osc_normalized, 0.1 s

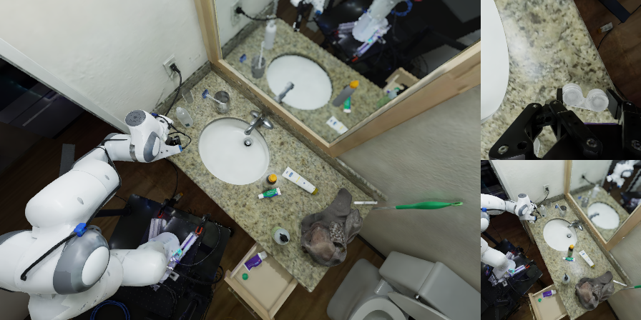R -134 475 65, 1 0 -100, -79 -61 0, 59. Camera 293 329 1001, -8 22 -97, 94 34 0

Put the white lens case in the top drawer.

[0.083, -0.030, -0.004, -0.003, -0.001, -0.023, 0.57]
